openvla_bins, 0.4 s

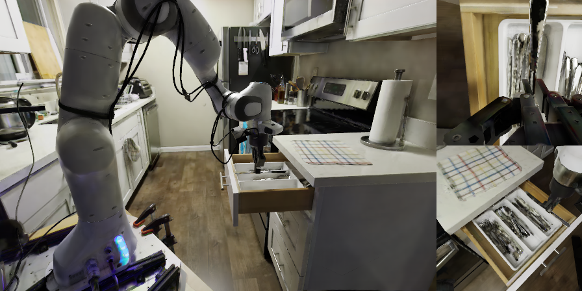R 161 101 873, 2 94 35, -6 -35 93, 11. Camera 367, -2 -94 -35

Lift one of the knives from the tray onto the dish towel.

132 77 108 128 128 128 0
